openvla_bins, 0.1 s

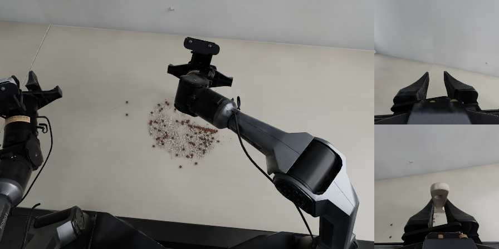R 45 -156 722, 17 -43 89, 97 23 -8, 23. L -384 -107 617, -30 -78 55, 95 -28 13, 35. Camera 790, 1 -43 -90

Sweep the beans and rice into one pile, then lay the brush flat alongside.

124 113 138 130 128 129 0 128 128 128 128 128 128 91
